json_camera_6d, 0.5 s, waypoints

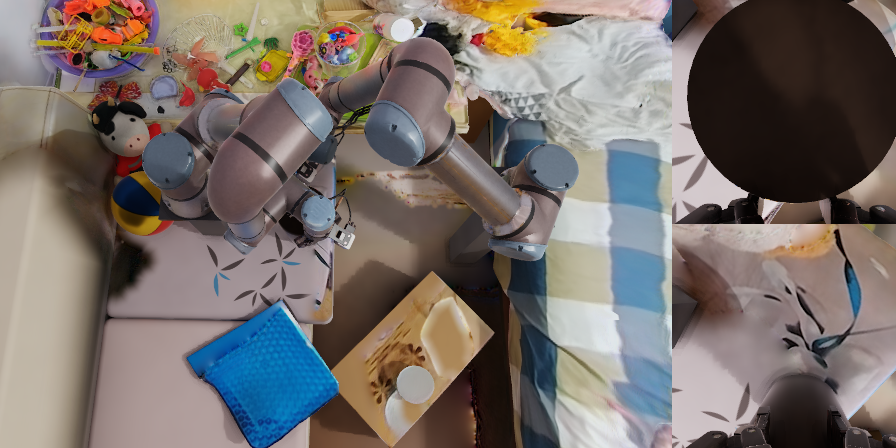R -139 -98 1564, 4 49 87, 85 -48 23, 48. L -51 32 1523, -3 20 98, 83 -55 14, 48. Camera 2004, 0 -26 -97
{"right": {"position": [-0.139, -0.098, 1.564], "rotation": [-0.527, -0.729, 0.437, 0.849, -0.477, 0.230], "gripper": 0.048}, "left": {"position": [-0.051, 0.032, 1.523], "rotation": [-0.564, -0.813, 0.146, 0.825, -0.548, 0.137], "gripper": 0.048}}

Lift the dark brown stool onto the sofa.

{"right": {"position": [-0.140, -0.097, 1.567], "rotation": [-0.530, -0.723, 0.444, 0.847, -0.481, 0.229], "gripper": 0.048}, "left": {"position": [-0.052, 0.032, 1.527], "rotation": [-0.566, -0.814, 0.131, 0.823, -0.550, 0.139], "gripper": 0.049}}
